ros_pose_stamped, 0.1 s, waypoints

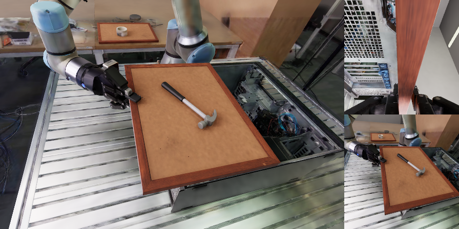R 259 405 187, -66 75 0, 0 0 100, 22. Camera 301 744 508, -28 -63 -73, -95 29 12
pose: {position: {x: 0.2591, y: 0.4051, z: 0.1867}, orientation: {x: 0.248, y: -0.661, z: -0.663, w: 0.251}}
gripper: {position: 0.0220}

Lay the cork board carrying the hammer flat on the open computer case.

pose: {position: {x: 0.2600, y: 0.4046, z: 0.1854}, orientation: {x: 0.252, y: -0.661, z: -0.660, w: 0.253}}
gripper: {position: 0.0390}
